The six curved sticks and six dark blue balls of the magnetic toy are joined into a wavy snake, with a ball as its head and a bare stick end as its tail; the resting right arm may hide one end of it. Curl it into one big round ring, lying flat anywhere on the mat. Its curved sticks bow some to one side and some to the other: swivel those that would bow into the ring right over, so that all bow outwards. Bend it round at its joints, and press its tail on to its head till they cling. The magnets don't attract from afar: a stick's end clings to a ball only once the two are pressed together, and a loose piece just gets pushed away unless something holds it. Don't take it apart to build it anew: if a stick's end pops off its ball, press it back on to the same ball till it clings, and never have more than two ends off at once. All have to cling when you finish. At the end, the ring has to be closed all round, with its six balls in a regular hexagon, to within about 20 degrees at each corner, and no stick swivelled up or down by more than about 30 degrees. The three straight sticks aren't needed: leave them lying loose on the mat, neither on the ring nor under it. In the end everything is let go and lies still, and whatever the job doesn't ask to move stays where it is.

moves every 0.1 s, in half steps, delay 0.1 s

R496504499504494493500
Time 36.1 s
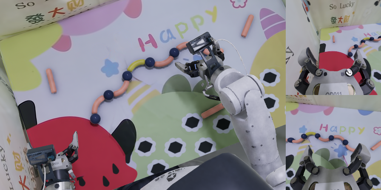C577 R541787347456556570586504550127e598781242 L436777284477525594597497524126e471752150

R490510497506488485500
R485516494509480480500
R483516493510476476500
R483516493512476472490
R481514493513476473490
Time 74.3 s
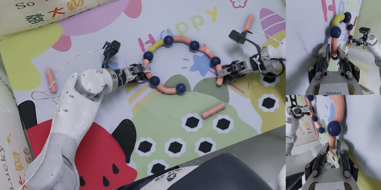C577 R567812337417554487552584516021e636727294 L507817342575554538552416517019e447745252

R500504500 L501506498
R502504501 L501504498
R501498498500500500519 L502500499500500500520
R497494497500500500519 L504496499500500500520
R500492500500500494520 L489482489498506501514
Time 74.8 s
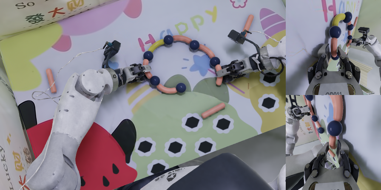C577 R567813337417554486552584514030e635727294 L507817342575554538552416517029e447745252

R503494503499502487509 L468468479493512502500
R503494503500502484500 L473458478485516502500
R506494502501500480500 L491454479479520503500
R503492503501500480500 L513460481475512502506
R501492502501502480500 L526468480472502503506
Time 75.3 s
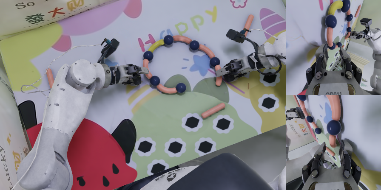C577 R568812337426566487564575514044e637724293 L504809336578559521555420522039e443740254

R502494501501502480500 L536480472472496505505
R502492501501500480500 L540484475473488507500
R502492501502500478500 L533492478477482508500
R502492501502500478500 L531494477479480509500
R500492500501502480500 L526496478481480509500
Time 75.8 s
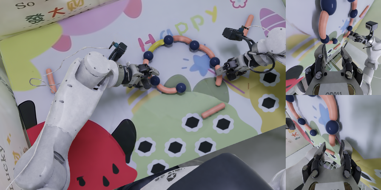C577 R568811338441580489579560514044e639721292 L512804330572568514556432547044e442739254

R500494500501502480500 L526496480483480510500e502522484
R498494499501500480500 L521498483483478510500e506526485
R496496499501500480500 L524498486483476510500
R494494498501500480500 L522498487482476512500
R497496497499500479500 L522498487485478510500
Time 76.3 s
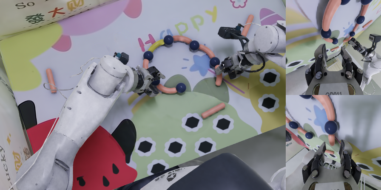C577 R568810338458590492589543514044e638719293 L517804326560579516550448570044e443742251

R497496497499500479500 L518500488485478510500
R496496499500500477500 L514502487484478514500e484438537
R496496499500500477500e483504516 L501508490486478523500e491434543
R494498498501500480500e481506516 L496510491485478525500e507448537
R493498496501500482500 L500510492485480525500
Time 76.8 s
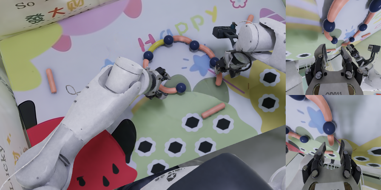C577 R568810339478597493597523513044e634718298 L522803324548587516536464586044e444736256

R495498495499500479500 L503508495486480521500
R497498497500500477500 L503506497487478519500
R497500497500500477500 L501506498487478519500
R496500499500500477500 L504502499487478517500e536466530
R498500499500500477500 L502504501487478519500e539456533
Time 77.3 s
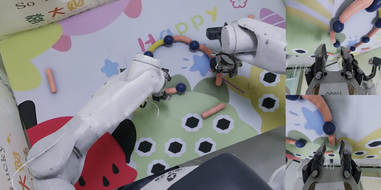C577 R567810338500600495599501512044e626717303 L525804322528596509519485597044e452732262

R498500499501502482500 L489506503490484522500
R498500499500502485500 L493506502490486516500
R500500500498500491500 L495504503494492509500
L497500503e504486507
Le497488503
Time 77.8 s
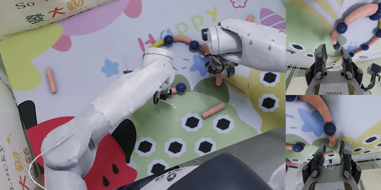C577 R566810339510599495599490512044e620716307 L524805322516599505510494599044e459727267

L496502501
hold
hold
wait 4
R501504498499502502493 L503524503502502501492
R499508498499504504493 L505546503503504503492
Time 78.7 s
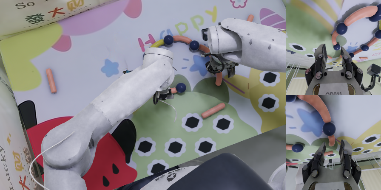C577 R566811338510599494599491512042e620716307 L524806323515599506511492599042e460727267

R500510500498504506495 L505550495501504502495
R500510500 L505540497
R502508501499502504500 L502534499e519494505
R500508500 L502528499499502502500e519490507
R502506501499502502500 L495516505
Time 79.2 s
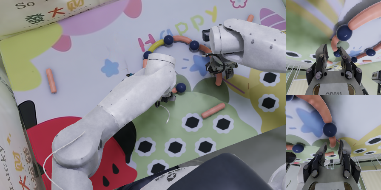C577 R565812338507600493599494510037e621717307 L526816323515599506513492599037e464729267

R500504500499502504495 L498512501
R500504500499502504495 L500514500
R502506501e498492501 L501518498498500499495
R500506500e497490503 L501512498e509490504
R503502503500500500495 L501506498500498500492e504484507
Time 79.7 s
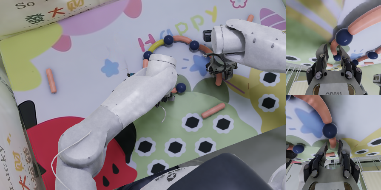C577 R565814338505600492600496509033e621717307 L525819323514599507515491599033e467728267

R500500500500500500495 L500500500500500500495
L500500500500500500500
L504500499
L503502497
hold
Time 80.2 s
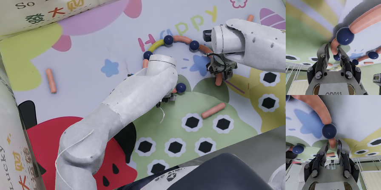C577 R565814338505600492600496509028e621717307 L526819323515599506514492599028e467727268

hold
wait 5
R500500500500500500480 L500500500500500500480
R500500500500500500480 L500500500500500500480
R500500500500500500489 L500500500500500500489
R500500500500500500490 L500500500500500500489
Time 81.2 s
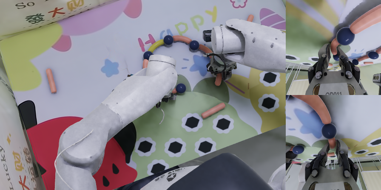C577 R565814338505600492600496509019e621716307 L527819323516599506513492599020e467727268

R500500500500500500490 L500500500500500500489
R500500500500500500490
R500494500 L500494500
R500486500 L500486500
R500488500 L501488502
R502496501 L500492506
L499496504
L499496504
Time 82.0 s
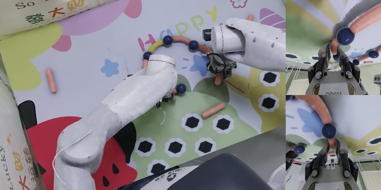C577 R565812338505600492600496509019e622716307 L527818322516599506513492599020e466726268

L499496504
L499496504
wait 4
R500494500498498506490 L501494498499496498490
R502490501497496510490 L501486496497494495490
R503492503498494516490 L502486494494488490490
R501496502496492522490 L502490492493484486490
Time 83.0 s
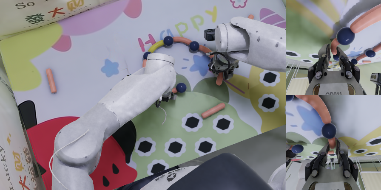C577 R566811338500600490599501511019e624716305 L527815322519598505509493599020e464726268

R499498502495494528490 L502492484492480481490
R497500503493496533490 L505490472490478477490
R492500506492498531490 L507490465490478477490e442506483
R487502509491502527490 L508492461492478477490e444508479
R477500508492504523490 L512496456494484484490
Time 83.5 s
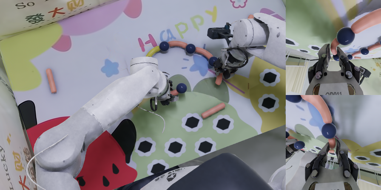C577 R565811338474595483595528515019e630718301 L528811318536593504489501599020e453727265

R475500508495506519490 L516498455493486488490
R466500503495506519490 L525496459492486492490
R462500502493504519490 L524500463491486496490
R459500499495500519490 L531502467489486501490
R459500498494500521490 L532504471488484505490e522528495
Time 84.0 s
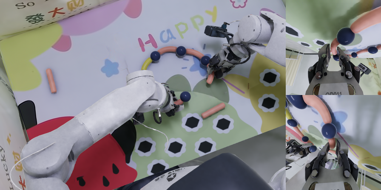C577 R557810338455587478587548509019e628721301 L533810309541591503472509596020e448730262

R465500493493496525490 L540506482487484511490e543530501
R469502492492490529490 L544508491484482514490
R483502495495494517490 L532504498490488508490
R492504498496494515490e492524500 L520506503490488508490
R491500494496490522490 L515512506486486513490e556522500
